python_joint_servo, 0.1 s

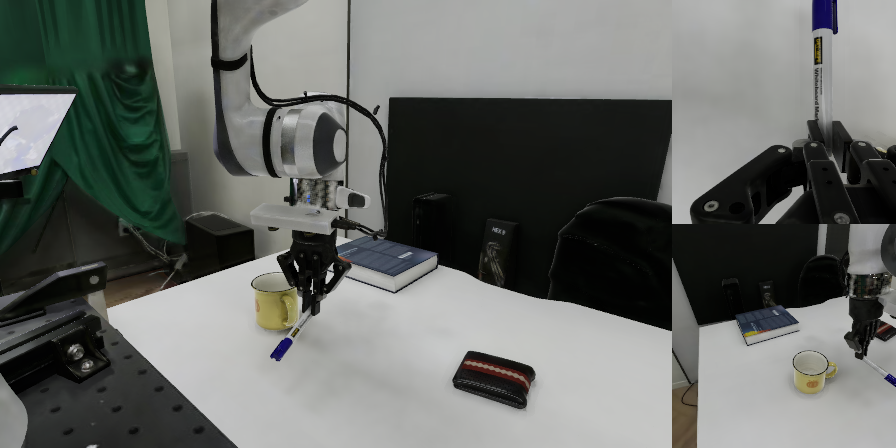R joints 19 56 5 -106 -10 154 13, 498 230 96, -14 -6 -99, -31 95 -2, 14. Camera 46 -265 441, 69 67 -28, 69 -72 0
arm.servo_j([0.329, 0.974, 0.090, -1.859, -0.169, 2.685, 0.222])
arm.gripper.move(0.014)

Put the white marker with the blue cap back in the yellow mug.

arm.servo_j([0.443, 0.827, 0.030, -1.982, -0.170, 2.837, 0.377])
arm.gripper.move(0.000)
